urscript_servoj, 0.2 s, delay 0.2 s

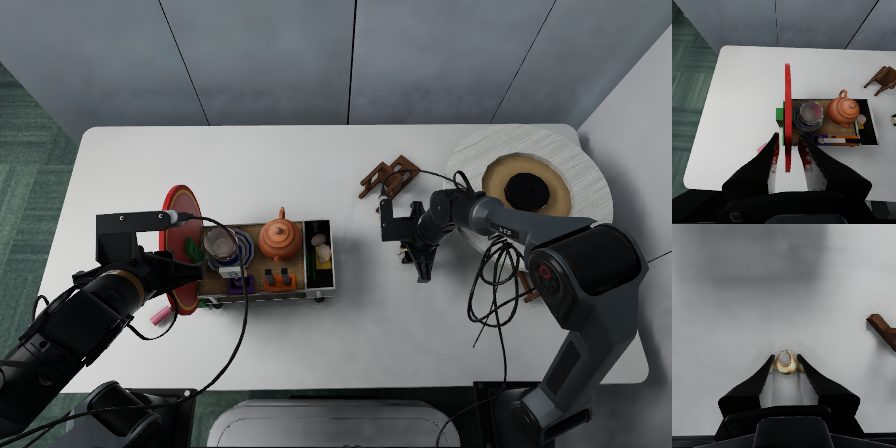R joints 21 116 -59 13 36 -79, 307 -150 13, 0 18 -98, 100 0 0, 27. L joints -32 48 -40 27 57 -47, 214 264 247, 60 5 -80, 7 -100 -1, 26. Camera 2 12 837, 41 -2 -91, -1 -100 1
servoj([0.3750, 2.0211, -1.0263, 0.2208, 0.6258, -1.3743]) # right
rq_move(187) # right
servoj([-0.5617, 0.8331, -0.6907, 0.4724, 1.0033, -0.8184]) # left
rq_move(189) # left

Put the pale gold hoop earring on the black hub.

servoj([0.3829, 1.9442, -1.0508, 0.1942, 0.7242, -1.3282]) # right
rq_move(197) # right
servoj([-0.6096, 0.8266, -0.7584, 0.4718, 1.0932, -0.8354]) # left
